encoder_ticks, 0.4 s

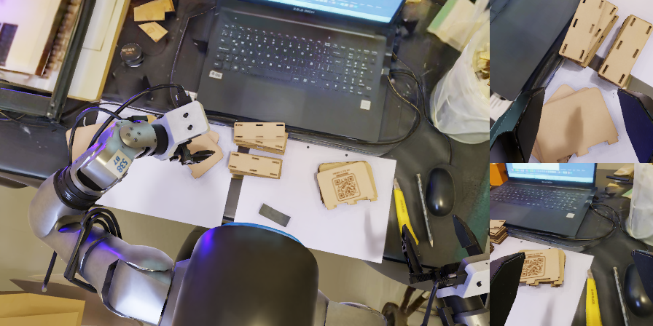R joints 12 -15 -72 -39 24 48 81, 165 -272 149, 88 39 -26, 39 -92 -6, 82. L joints -28 68 6 -41 -51 78 -35, 240 124 102, 35 -56 -75, -85 -53 1, 57. Camera 103 27 761, 16 3 -99, 21 -98 1
2186,1875,1231,1605,2320,2599,2967,82,1730,2823,2117,1582,1463,2936,1645,57

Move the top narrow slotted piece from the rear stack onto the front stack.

2186,1875,1231,1605,2320,2599,2967,82,1570,2794,1917,1641,1511,2917,1641,53
